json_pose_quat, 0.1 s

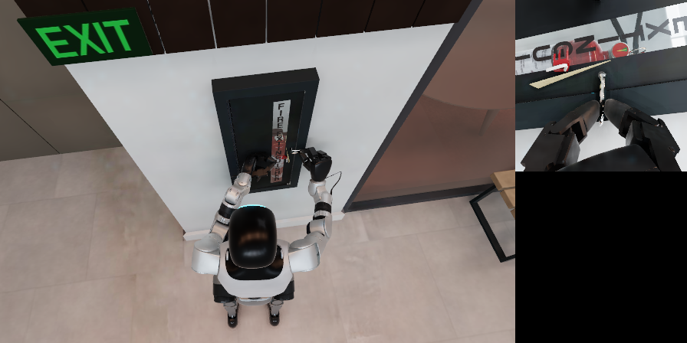R 414 -182 987, 82 57 -6, 15 -11 98, 4, tips -10 83 129, -9 94 125, -48 46 59. L 358 -75 991, 8 -99 -11, 100 8 0, 0, tips -1 80 121, 1 87 128, 45 45 60. Camera -199 -20 1946, 48 1 -87, -2 -100 -2
{"right": {"position": [0.414, -0.182, 0.987], "rotation": [0.261, 0.393, 0.613, 0.633], "gripper": 0.004, "thumb": [-0.010, 0.083, 0.129], "index": [-0.009, 0.094, 0.125], "middle": [-0.048, 0.046, 0.059]}, "left": {"position": [0.358, -0.075, 0.991], "rotation": [0.490, 0.503, 0.550, -0.452], "gripper": 0.000, "thumb": [-0.001, 0.080, 0.121], "index": [0.001, 0.087, 0.128], "middle": [0.045, 0.045, 0.060]}}

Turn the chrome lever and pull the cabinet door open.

{"right": {"position": [0.413, -0.179, 0.977], "rotation": [0.206, 0.427, 0.554, 0.685], "gripper": 0.000}, "left": {"position": [0.362, -0.072, 0.991], "rotation": [0.493, 0.499, 0.554, -0.448], "thumb": [-0.001, 0.081, 0.121]}}
